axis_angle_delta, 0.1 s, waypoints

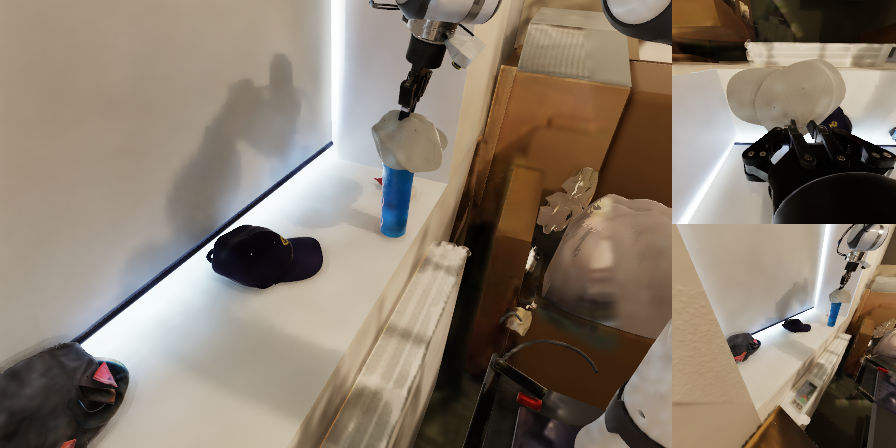R 525 -415 331, 20 0 -98, 1 100 0, 26. Camera 235 472 670, 38 -73 -57, -88 -47 0

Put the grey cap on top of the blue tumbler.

position: 0.9 -0.6 -2.2; rotation: -0.14 -0.46 0.88 1.0; gripper: 0.0
